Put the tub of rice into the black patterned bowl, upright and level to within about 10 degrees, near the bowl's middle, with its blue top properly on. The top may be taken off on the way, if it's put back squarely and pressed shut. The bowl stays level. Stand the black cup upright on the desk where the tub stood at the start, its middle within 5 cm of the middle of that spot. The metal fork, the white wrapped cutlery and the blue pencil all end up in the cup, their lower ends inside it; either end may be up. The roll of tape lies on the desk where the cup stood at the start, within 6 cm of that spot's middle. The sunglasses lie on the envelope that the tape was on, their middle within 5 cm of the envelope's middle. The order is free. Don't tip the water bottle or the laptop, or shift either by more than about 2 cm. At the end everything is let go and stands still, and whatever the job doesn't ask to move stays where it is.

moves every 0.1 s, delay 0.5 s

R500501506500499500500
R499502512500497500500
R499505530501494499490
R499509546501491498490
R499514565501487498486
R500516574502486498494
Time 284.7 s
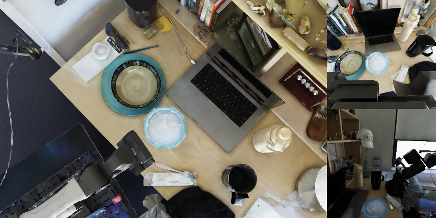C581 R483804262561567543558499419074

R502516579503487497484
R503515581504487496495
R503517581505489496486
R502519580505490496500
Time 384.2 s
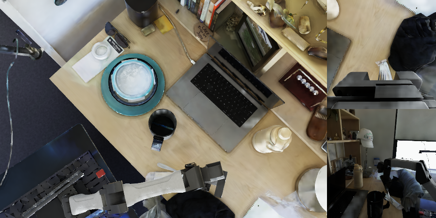C581 R525839239519598492477497403019

R493429528507475469490
R490423535509480466490
R489417539511483464490
R487415542513485463490
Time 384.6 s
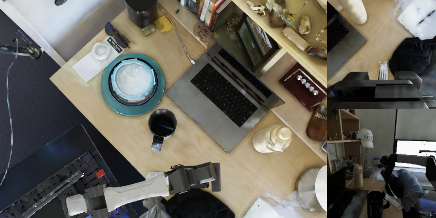C581 R524824240539592501506499400019

R487417542514486463490
R484428546514486466490
R481436550514485469490
R477451558513483473490
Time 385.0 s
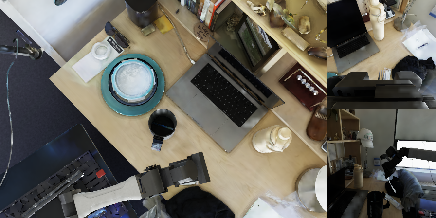C581 R521804247562576518528500404019

R474462562512482476490
R474472556511484480490
R476477549510486483490
R483478532508490486490
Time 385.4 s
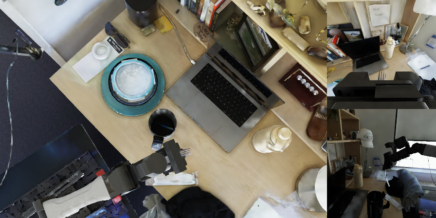C581 R516781261580547537542500409019

R488478520507493488490
R492480507505496491490
R494484501503498493490
R494489498502498495490
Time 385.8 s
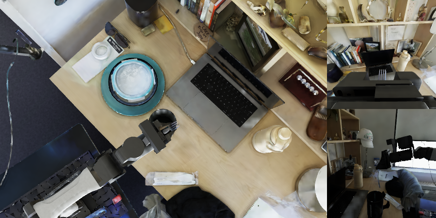C581 R507774282578527556558500419019

R493491497501498496490
R492497497501498497490
R492501497501499497490
R493513497
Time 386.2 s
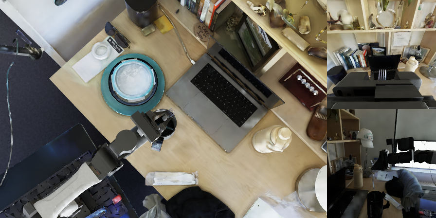C581 R505771289576518562563500422019

R495522499
R496531499
R497533499
R499531498501499500490
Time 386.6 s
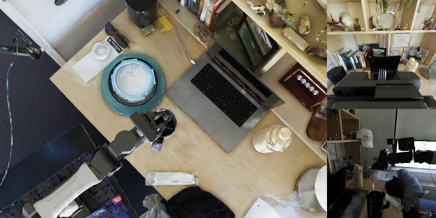C581 R505771289577516562563499422019

R500528498502499501490
R503527498502500504490
R505533499501500507490
R506542500500501512490
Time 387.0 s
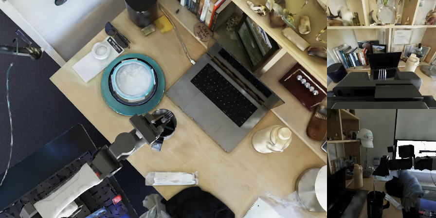C581 R504782288576518562563499423019

R509551500499502516490
R507554500498502517490
R504552500498501516490
R500542498499501512490
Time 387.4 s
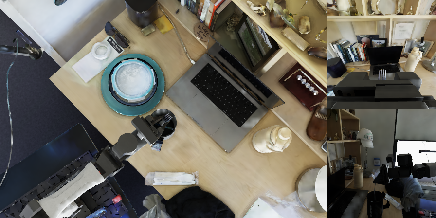C581 R503793288575522562564500423019

R498534497500500508490
R498523497500500505490
R500513498501500503490
R501507499502500502515
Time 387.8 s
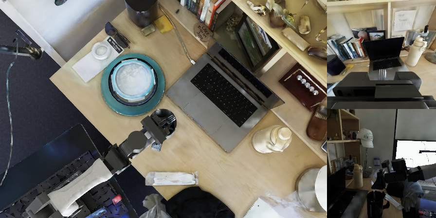C581 R506805289574531560562506421019

R501505499502500502515
R501506499501500502514
R500508498
R500509498
